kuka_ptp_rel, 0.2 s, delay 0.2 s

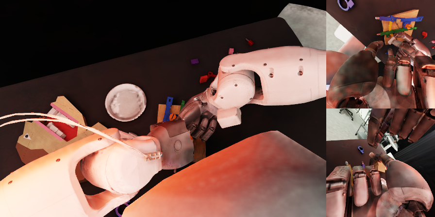R joints 94 -43 -24 99 14 10 -38, 327 -11 177, -51 85 -11, -3 11 99, 7, tips -46 -86 191, -46 -102 194, -28 -77 96, -8 -81 89, 9 -88 81. L joints 108 -47 -22 128 -130 16 14, 297 0 206, 27 -2 -96, 20 -98 8, 22, tips -53 77 194, -50 108 194, -29 79 95, -10 81 92, 9 87 82. Camera 186 62 801, 34 -14 -93, -37 -93 0

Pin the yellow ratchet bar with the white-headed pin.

R: PTP_REL {A1 1.34, A2 0.58, A3 -1.90, A4 -0.02, A5 1.04, A6 0.35, A7 1.23}
R: GRIP(0.0)
L: PTP_REL {A1 -0.10, A2 -0.01, A3 0.10, A4 0.00, A5 -0.04, A6 0.04, A7 0.02}
L: GRIP(24.6)
